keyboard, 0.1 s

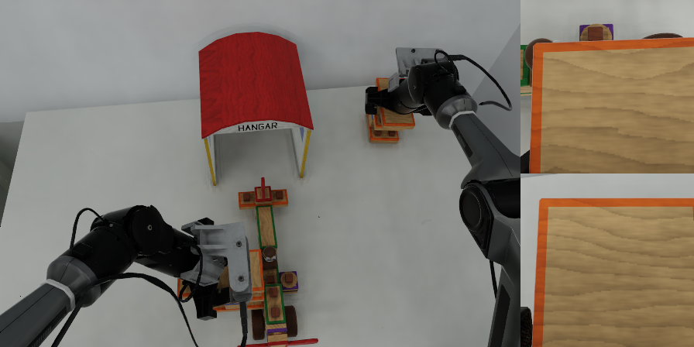R 284 686 570, 1 87 49, 100 0 -3, 92. L -45 635 184, 50 87 1, 9 -3 -100, 63. Camera 772, 0 86 51, 100 0 0

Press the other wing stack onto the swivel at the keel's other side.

R> f1 w1 z2 L> x40
